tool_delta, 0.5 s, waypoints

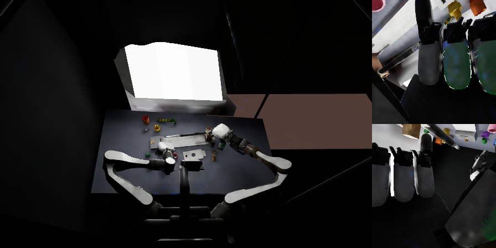R 195 1174 630, -56 82 -11, 47 21 -86, 90, tips 25 133 71, 28 16 79, 19 75 5, 35 73 -7, 50 72 -24. L -119 1209 519, 26 96 7, -26 0 97, 65, tips 36 -124 67, 38 -34 72, 19 -76 8, 34 -74 -5, 46 -74 -24. Camera 1294, 1 84 54, 100 -1 0

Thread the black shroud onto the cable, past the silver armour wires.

R500500500500500500505t500499500i500501500 L523492511499502498506t500500500i500500500l500500500
